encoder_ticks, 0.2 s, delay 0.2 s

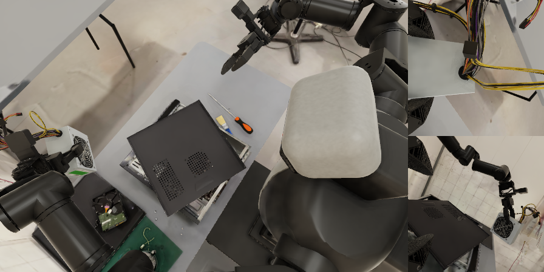R joints -24 -76 25 -96 -92 54 59, 387 -231 340, 10 97 -20, 50 -23 -84, 92. L joints -68 38 -48 -60 33 53 -35, 708 286 249, 56 -37 -74, -56 -83 -1, 82. Camera 179 203 985, 20 -29 -93, -82 -57 0
1774,1185,2334,960,1001,2658,2725,92,1271,2478,1502,1366,2424,2652,1645,82

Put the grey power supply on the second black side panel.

1774,1185,2334,960,1001,2658,2725,92,1324,2474,1579,1565,2393,2612,1715,40
